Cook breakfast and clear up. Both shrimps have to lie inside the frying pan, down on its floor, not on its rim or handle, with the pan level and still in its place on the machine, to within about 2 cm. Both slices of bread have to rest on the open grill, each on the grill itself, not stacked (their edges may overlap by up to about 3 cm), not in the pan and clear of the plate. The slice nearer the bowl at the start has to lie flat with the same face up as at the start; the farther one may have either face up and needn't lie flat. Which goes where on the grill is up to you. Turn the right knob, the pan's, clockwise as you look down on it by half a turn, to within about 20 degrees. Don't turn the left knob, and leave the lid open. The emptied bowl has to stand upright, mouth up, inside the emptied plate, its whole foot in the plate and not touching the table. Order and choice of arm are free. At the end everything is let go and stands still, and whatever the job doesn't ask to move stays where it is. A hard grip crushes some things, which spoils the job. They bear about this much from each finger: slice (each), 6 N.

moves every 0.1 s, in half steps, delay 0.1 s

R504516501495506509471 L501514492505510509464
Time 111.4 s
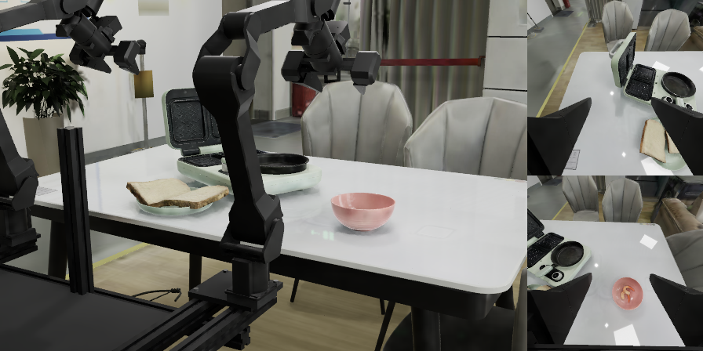C514 R540537572539565566586500450087 L415533650540563566586499449086

R508530501492514519472 L502526484510520519465
R518564502482530537487 L507556461523544539480
R525586505476542549509 L509576444533560554500
R527606505471550554500 L512596434541570565500
R529608502468554552500 L513600430543574565500
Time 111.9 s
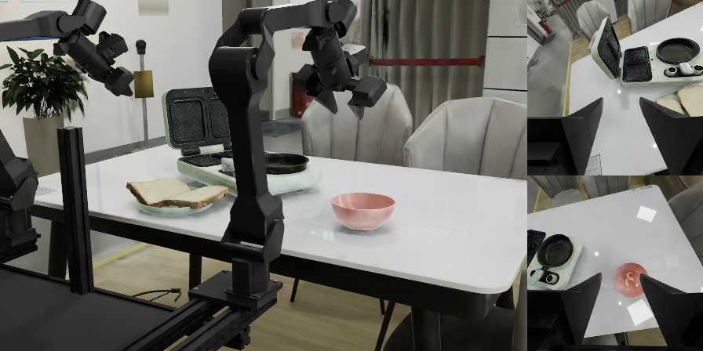C514 R544549572533580550574511434058 L417543643543564563565527429052

R529610504466556547500 L513604428545576565500
R529610502463558545500 L513604428547576565500
R529604504463560539500 L513608432548574562500
R527602503460560535500 L516610433550576560500
R518572502471544522500 L517608441550572556500
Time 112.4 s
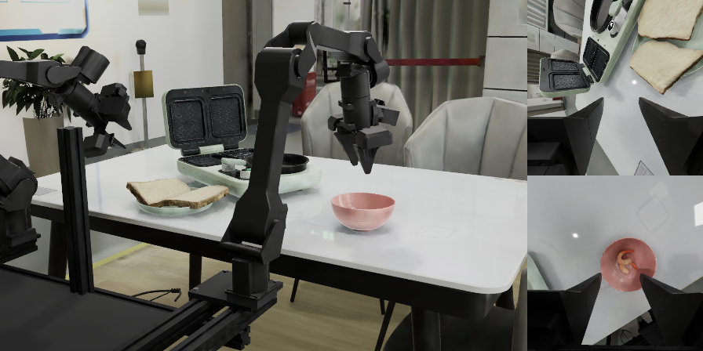C514 R551580572509599505523503403058 L421573623549566558477573436050

R512548500480528515500 L519606447547568552500
R506518503491512507500 L516580466533550538500
R500506502496504502500 L512552480523534525500
L505524493511514511500
L501510496504504503500
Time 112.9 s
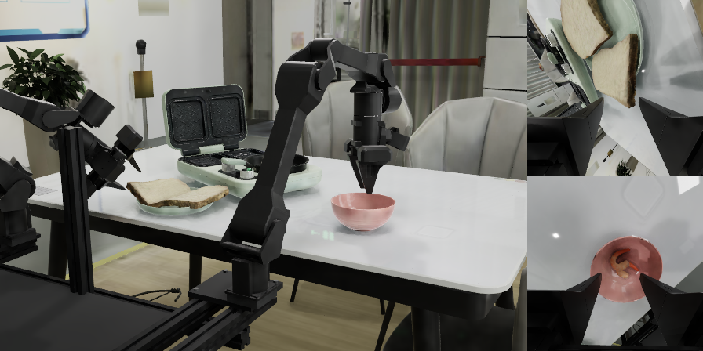C514 R553589572500600491505491401058 L425593613552565554432571481050

hold
hold
hold
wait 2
R498510500500506500493 L505504505
R498518498500510502493 L511510509502500502500
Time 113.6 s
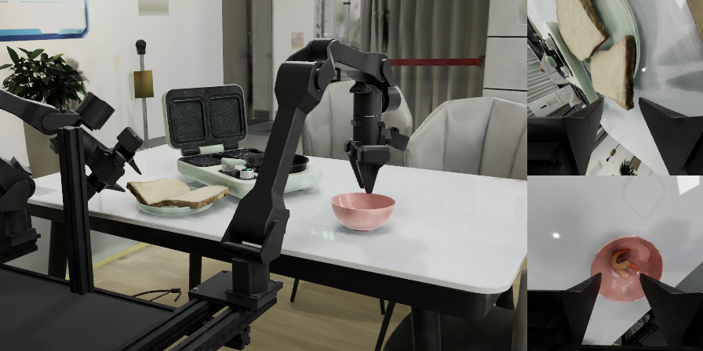C514 R553589572500600491505491401056 L425593613552565555431570482050

R495540495498512502500 L518518516504502503500
R495556495496510502500 L521526520506502503500
R495558495498506502500 L521526522
R499550496 L519524520
R500532498 L514512514504502499500
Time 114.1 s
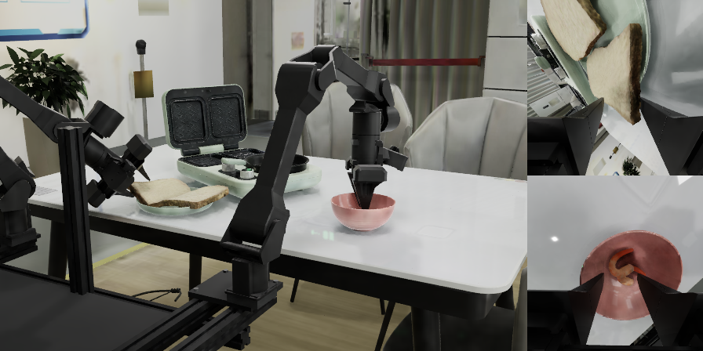C514 R552598571498599490498490401050 L429598616552564557430570484050

R502518498 L511502507508504497500
R500512498 L510486499515506494500
R500514498 L508476497521506491500
R500508500498500500460 L509470495527510491500
R500506500498500500460 L510470497529510488500
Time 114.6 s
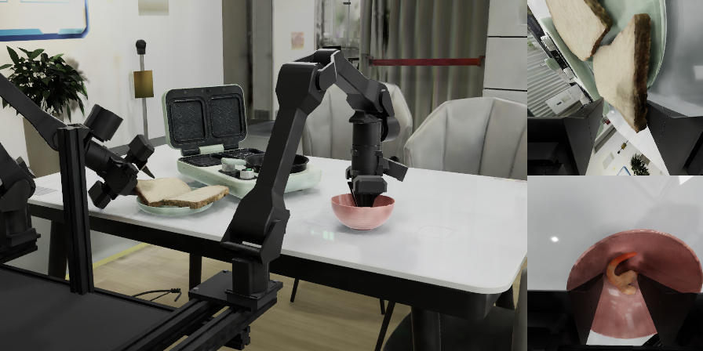C514 R552604571498600490498490400044 L432596618557554562434575496050

R500502500500500500462 L510470497529512488500
R500502498500500500464 L509470495527512491500
R496484502500498500464 L507474495523510491500
R495468509500494500464 L509478495521510493500
R489432526506488497490 L506486499516506496460
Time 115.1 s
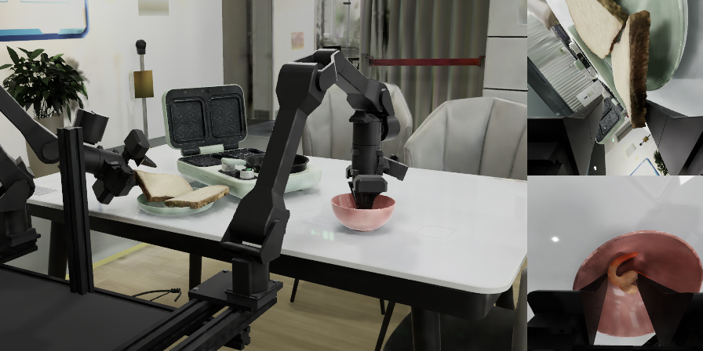C514 R552602571498600491498491400037 L434589617567534566441579520050

R484408536507482495490 L502494500508504499460
R477394553511472493490 L500500502502504500473
R472398562513466492490 L499504504500502500495
R463414577517458492490 L497504504
R459426588519454490490 L497502504
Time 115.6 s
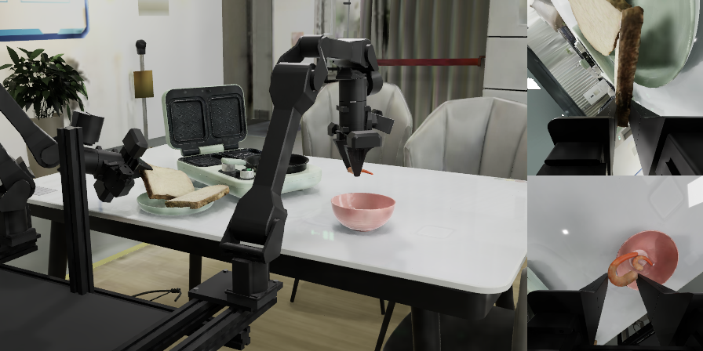C514 R547580584504600499520499402037 L435588618569529566443578525010

R453446603526446483490 L493492505
R451460607531444478490 L491480505
R450480613531442478490 L487464508
R448490615531440478490 L485454508
R448506614527440476490 L489462505
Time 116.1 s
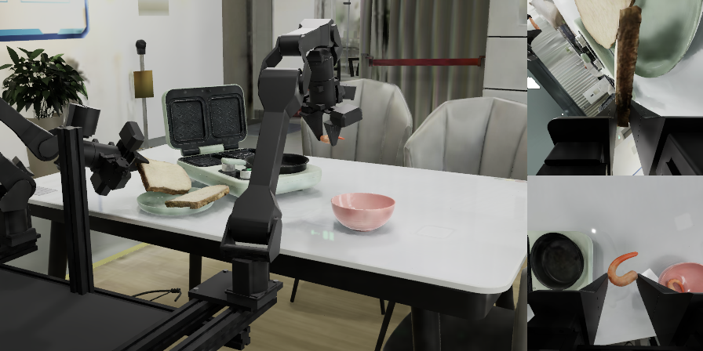C514 R535570611513595527564513424037 L432583619569529566443578525010

R446516612525442475490 L490472503
R447530608521444475490 L496486501
R447536606521446475490
R454546599519450477490
R457552590517454478490
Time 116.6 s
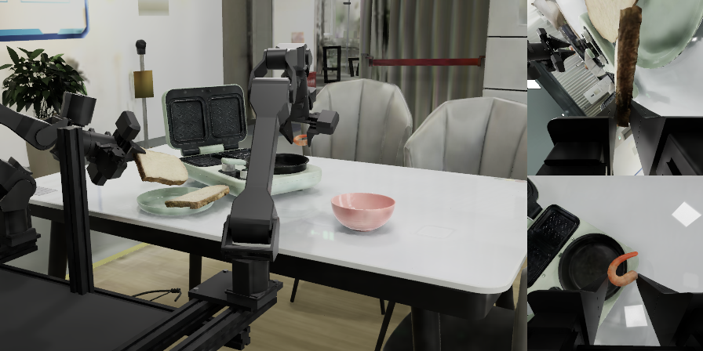C514 R522577638510585552594508468037 L431578620570530566443578525010

R468544563512466484490
R481532541509478489490
R494514519503492496490
R499504504
hold
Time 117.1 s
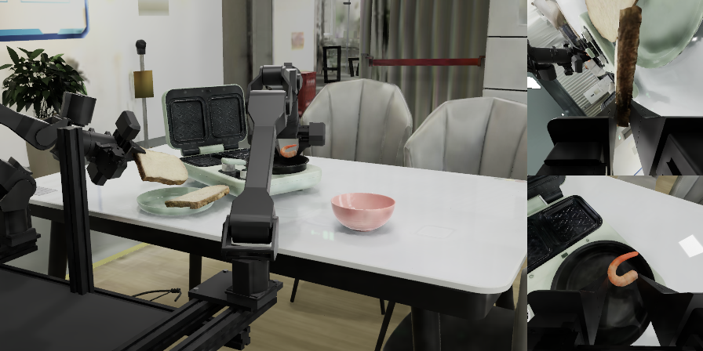C514 R516586650505580560600501490037 L431578620569529566443578525010

hold
hold
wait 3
R500508502 L505490511
R500512502 L513480521496498499500
R500526498496500501490 L528466547489498495500
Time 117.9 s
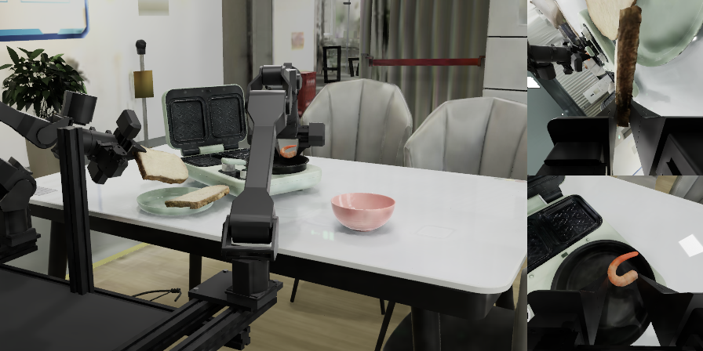C514 R516587650505580560599501490037 L431577621569529566443578525010

R499532496494500501490 L543458567485496494500
R498528498494500501514 L553460586483496492500
R498518498496500501513 L558468591481494492500
R500504500500500500512 L561480595479494493500
R500500498 L563484595479494493500
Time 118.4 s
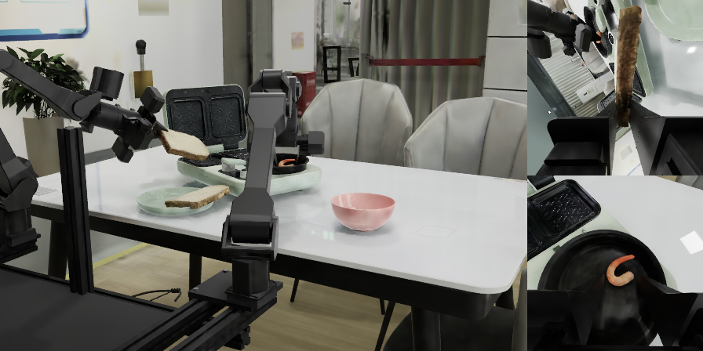C514 R515592649505582557599501490049 L443568640568535565447584511010

R503478490 L561490597479494491500
R502462482498500500500 L561494597479494491500
R515438458494504499528 L561498599479492491500
R524426438490506497528 L563498597479492491500
R539436410480508499515 L563502597479492491500
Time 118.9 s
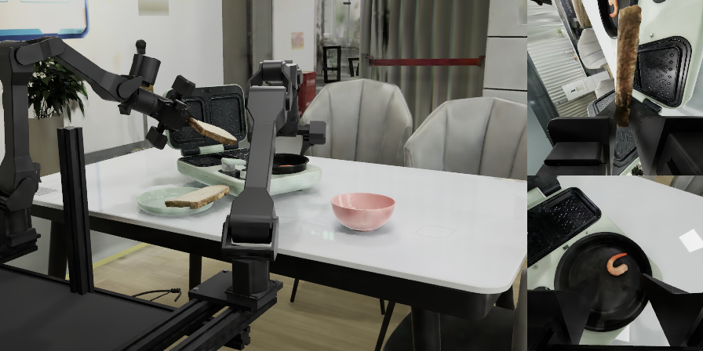C514 R517583644506583555599501488071 L458566665567541562453588492010

R549452395474510499500 L561504599479492491500
R554474384472510500500 L556510594479492491500
R555488378472510500500 L554516588479492491500
R555504378472510502500 L540518563483494492500
R557510376472510506500 L527514541489496495500
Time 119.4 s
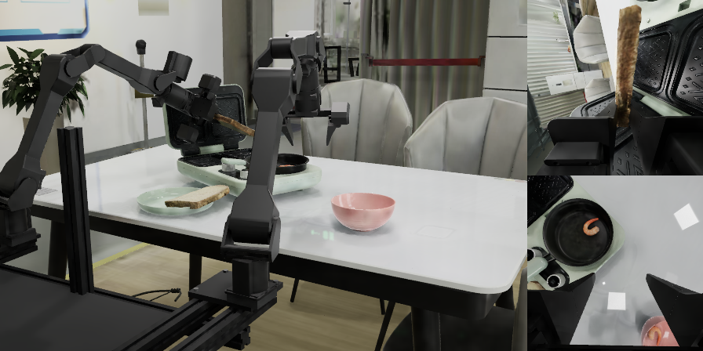C514 R529573616510593535598497480077 L473569688566547559461588473010

R557518378474510505500 L512510517494500499500
R555524378475510507500 L505502505
R552534383475510509500
R554540382477510509500
R549552393479508511500
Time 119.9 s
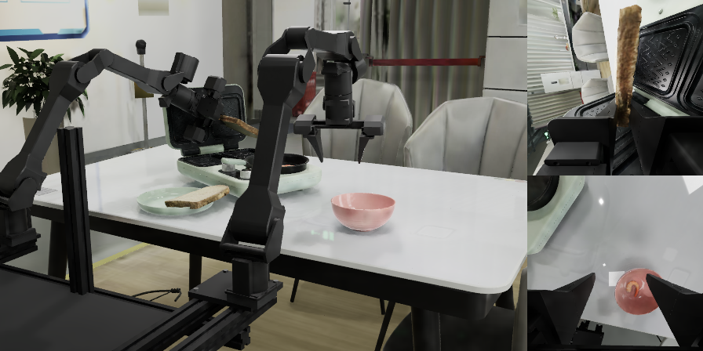C514 R543578586506599513596497472077 L475570692566548558463587469010

R546558401479506511500
R532548431485504510500
R519536457491504505500
R508518483
R503506494
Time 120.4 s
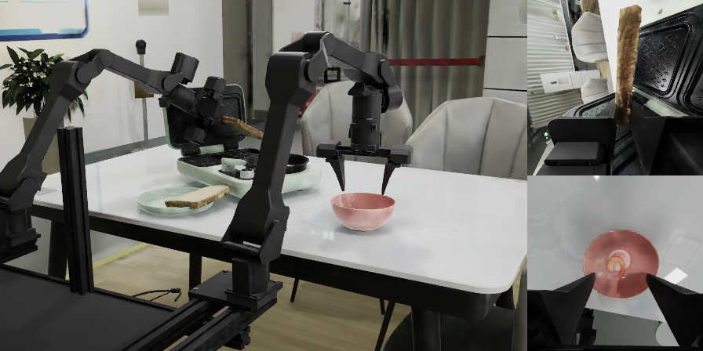C514 R551589568499600500595501468077 L475571692566549558463587469010

hold
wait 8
R500510502500500500492 L498506500
R500520502502500502492 L500518500
R500540502 L498530502
R500556502 L500538500500498498500
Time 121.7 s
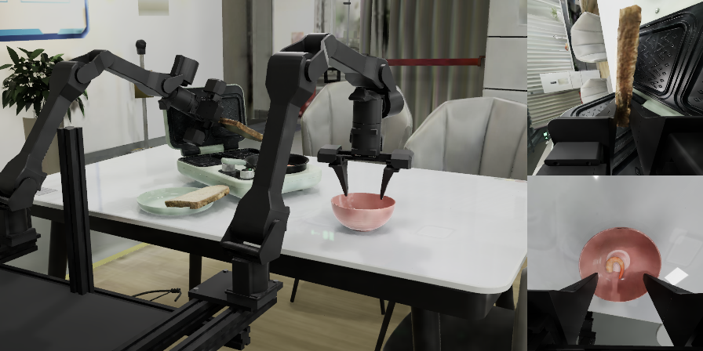C514 R552592567499600501594501467069 L475573692566549558463587469010

R500556502 L500534500
R500548500 L500522500
R500530502 L500510502502500500534
R500518502 L500502502502500500534
R500510500 L502498500498500502520
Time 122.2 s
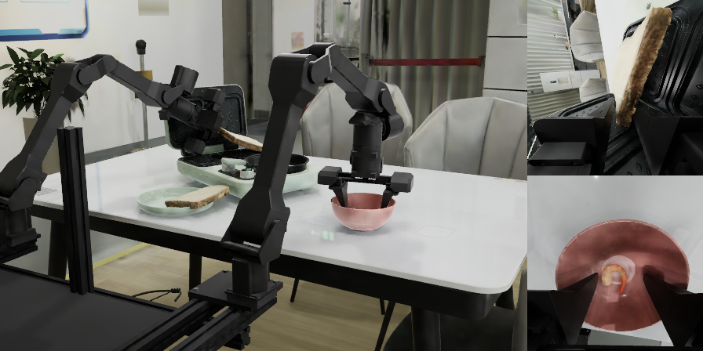C514 R552602567499600501594501467068 L475578692566548558464588468034

R498508500 L502494502
R498512500500498500487 L500496502497500506500
R500514500500498500487 L500500500495500509500
R500512500500500500460 L496508497491500511500
R500506500500500500460 L495520495488500514500
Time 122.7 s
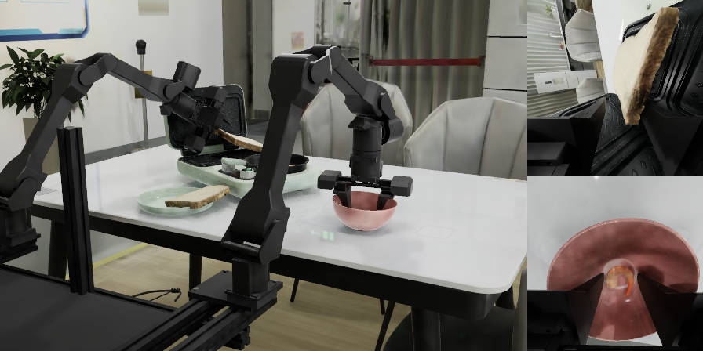C514 R552604567500600502595501468046 L475578692564553556460585465044

R498506500498500500460 L493526495486500516500
R498504498498500502465 L491530495484500518500
R494488503500500500465 L489530493486500518500
R493474509502498500465 L491528491488500516500
R485436526506496497490 L486522488491500511500
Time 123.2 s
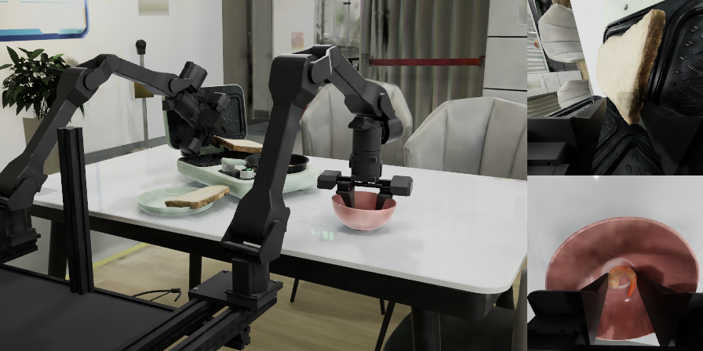C514 R552604568500600501595501468036 L473583690556566549450575456044

R477410539507496495490 L482512484495500507500
R465404557511496495490 L471502477
R458410568511494495490 L464492472498498500500
R454420580515492492490 L451468462495490495500
R449428587517492492490 L442450453491480489500
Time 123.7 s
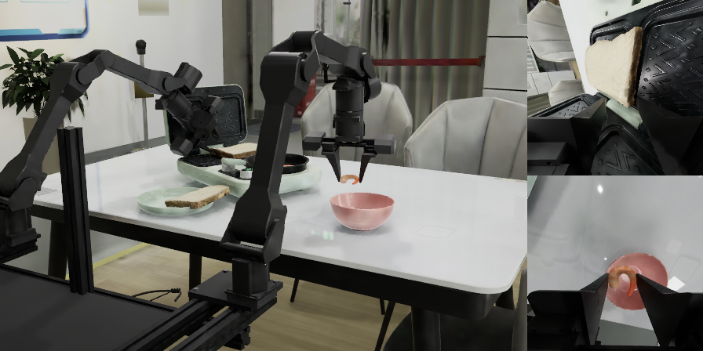C514 R544583581504599509596499472036 L466585684552572546447570452044

R445444594517492494490 L428430445483466480500
R442452598517492494490 L420418442478458473500
R442466602520492495490 L416414440471448465500
R441472604522492495490 L416416440469442462500
R441488604522490497490 L414418440466434454540
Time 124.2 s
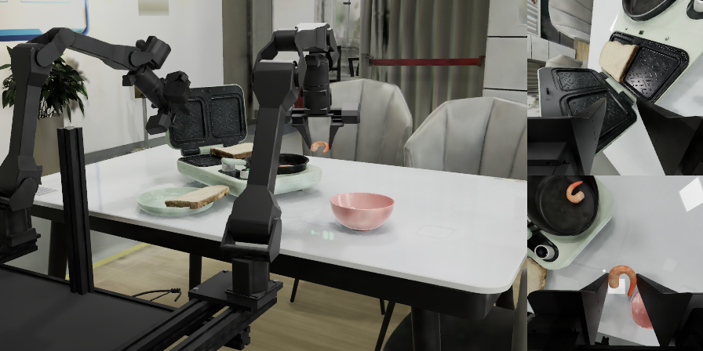C514 R530572606508597525598497479036 L448565671550569552484567427044

R439494607526490497490 L412418443465430450540
R439508607528490498490 L412418443465426444528
R443520604528490500490 L412418443462424440506
R451538591522492501490 L416422444464426438500
R454552580516492502490 L421424450468428438500
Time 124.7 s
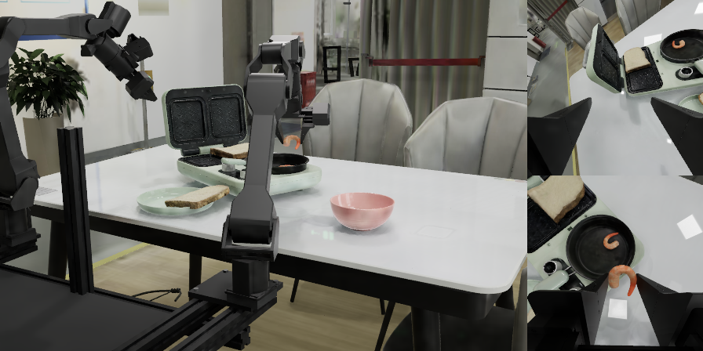C514 R516575632507589546599499487036 L426544657545565562558531425086

R469548554508494503490 L443446465476446455500
R482534535504496501490 L463464477484464470500
R492514515 L483484490494484487500
R499502504 L494494497499496496500
hold
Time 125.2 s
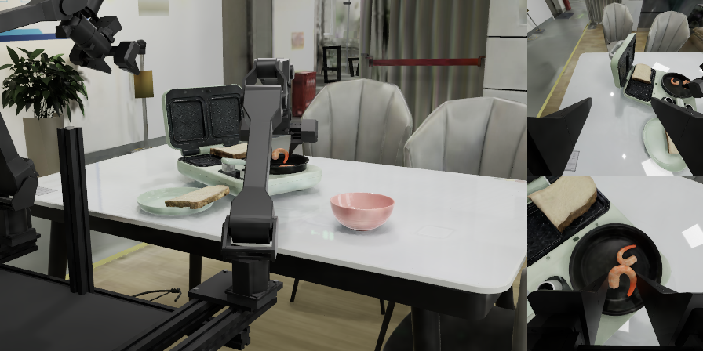C514 R510585642504586551600501490036 L415533650540562567586500449086

hold
R500496500
R500496500
hold
hold
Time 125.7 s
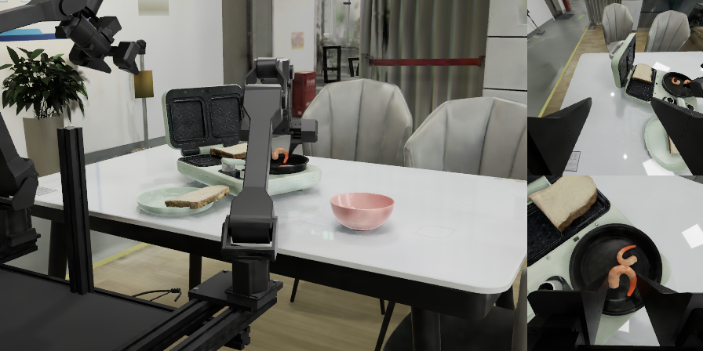C514 R510584642504586551600501490036 L415533650540562568586501449086

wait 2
R498506500
R500514500
R500528500496500501490
R500534500
R498528500498500500517
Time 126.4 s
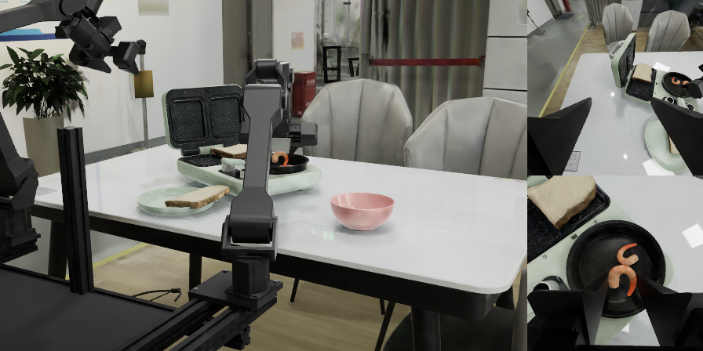C514 R510587642504586550600501490036 L415533650540562567586501449086

R496524501498500500517
R500508500498500500516
hold
R497482494500498498500
R499468490501496496500
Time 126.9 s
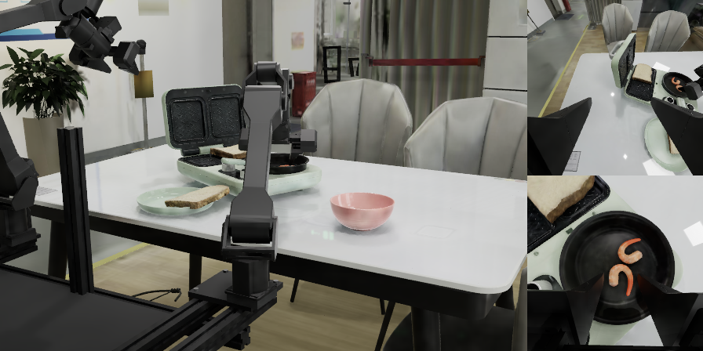C514 R510590641504587549600501490051 L415533650540562567586501449086

R482442472504478485500
R469424460505462473500
R448446438506440455500
R436466424509424442500
R425500417510416432500
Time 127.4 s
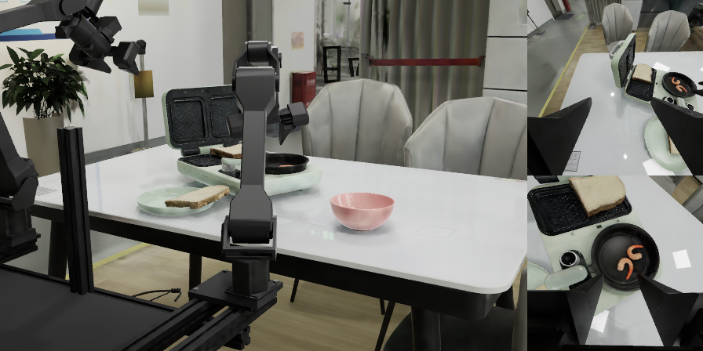C514 R502576631506584554595479522051 L415533650540562567586501449086

R424520413509416430500
R423540415511418430500
R425550415511418428500
R428560425513422428500
R429566432511426430500
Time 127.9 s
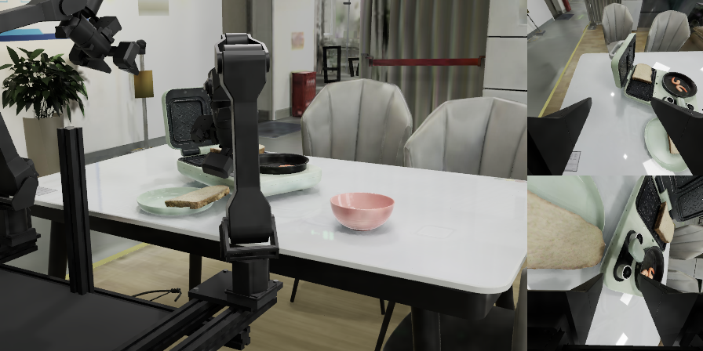C514 R482583610507574567529435570051 L415533650540562567586501449086

R450552454510448448500
R466536474508466467500
R487518490504486485500
R498506496501496494500
hold
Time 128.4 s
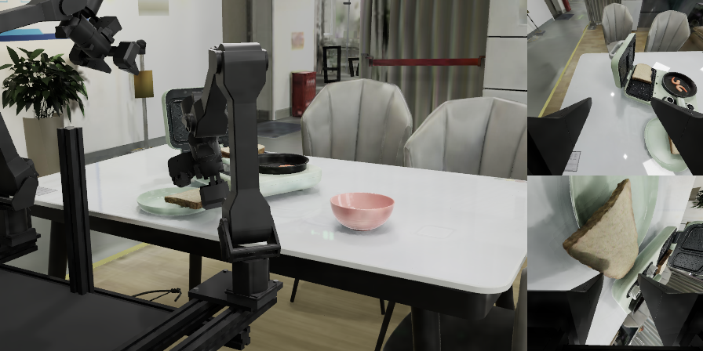C514 R473593601505568574481428567051 L415533650540562567586501448086

hold
hold
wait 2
R500502498500496502506
R498504498500494502506
R497506494501490504500
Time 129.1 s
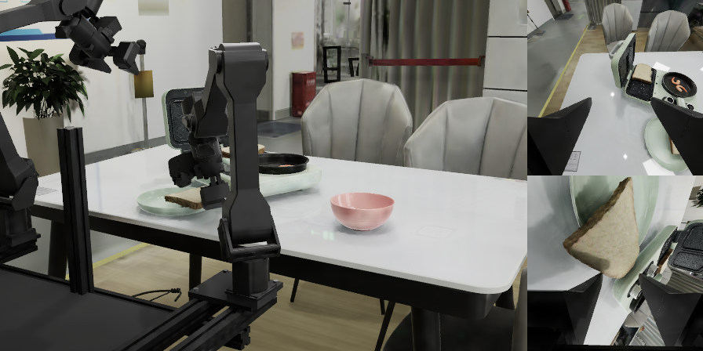C514 R473593601504568573481428567056 L415533650540562567586501448086

R497508492501486504500
R498514500501488504500
R497520510501490504500
R496524519
R497524525
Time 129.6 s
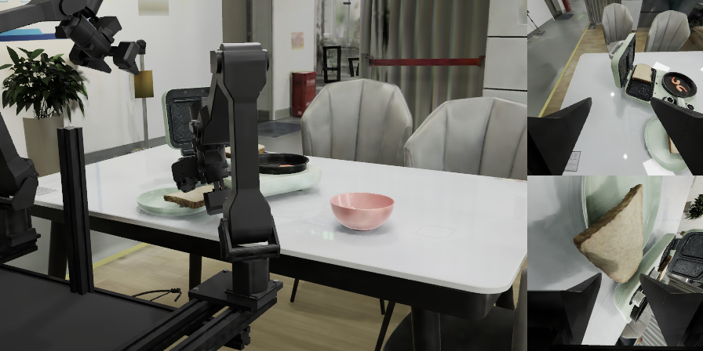C514 R473596601497567574478427565058 L415533650540562567586501448086

R497516523502500498500
R496510519
R496496515509498491500
R494484513516496486500
R494474513524496483500
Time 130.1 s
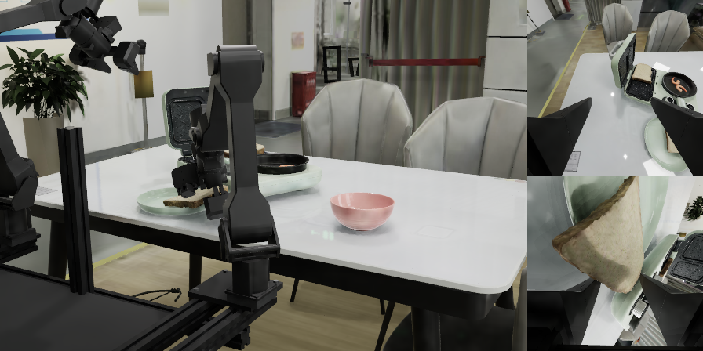C514 R472599606497566575477427564058 L415533650540562567586501448086

R493474509526496481500
R489474507525494479500
R491478507525492477500
R491480505525492477500
R491480505525492479500
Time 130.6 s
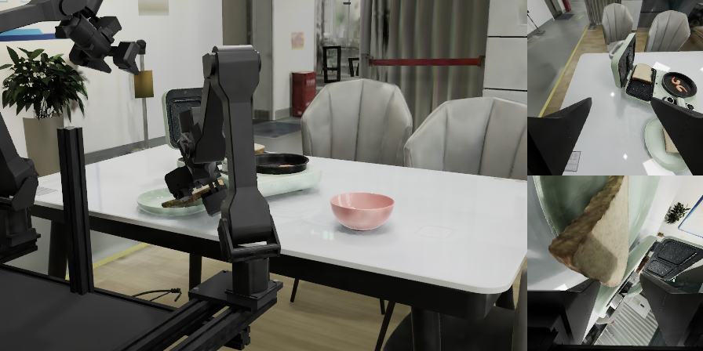C514 R469593609502546589458420543058 L415533650540562567586501448086

R493486505518494486460
R496492502511496491460
R500498500503498496468
R504504498500498498489
R504506498
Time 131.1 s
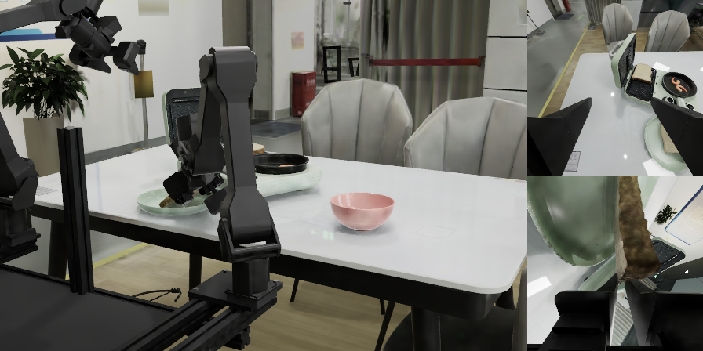C514 R468590610503536593449420532009 L415533650540562567586501448086

R508506499
R506496499
R504484498
R500464498
R500448498
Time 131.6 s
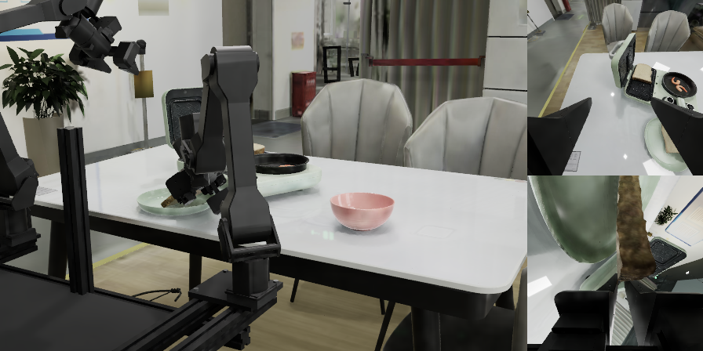C514 R469589610503537593449421533009 L415533650540562567586501448086

R500456498
R502470498
R500486500
R500494500
R500498500
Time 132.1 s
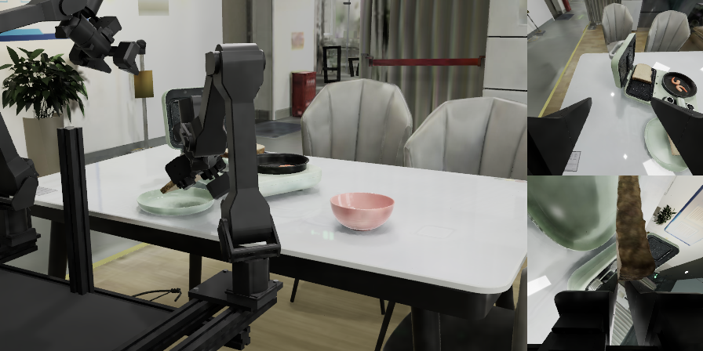C514 R470582610503537593449421533009 L415533650540562567586501448086

hold
R501490504
R501484506500500502500
R500464514501502504500
R501452522501504506500
R502440534501506510500
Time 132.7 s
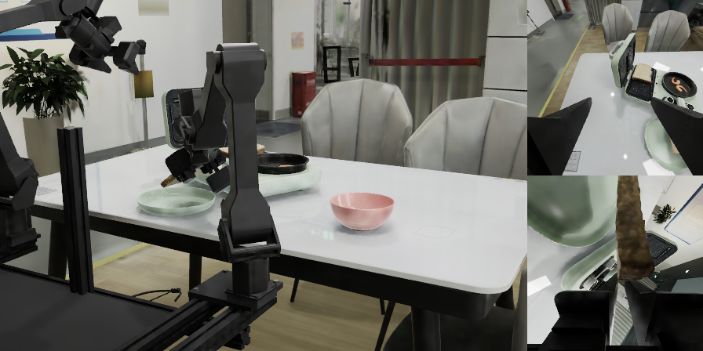C514 R470577612503537593450420533009 L415533650540562567586501448086

R503438542500508512500
R505442554500510514500
R504450560500510516500
R502460566498512518500
R503468570498512518500
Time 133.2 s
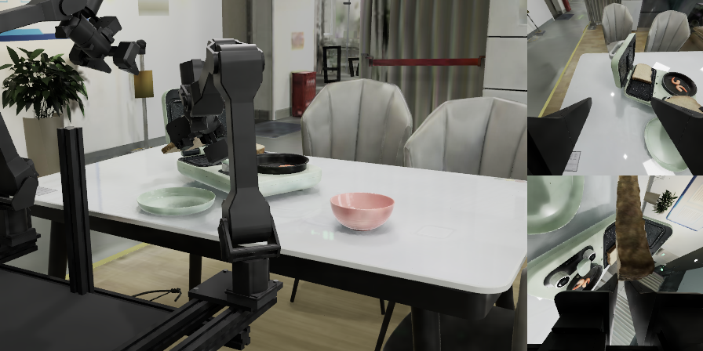C514 R470565623506537593460416536009 L415533650540562567586501448086

R506478576500514518500
R506484576500514518500
R506492578501514520500
R504500578501514520500
R506508576501514520500
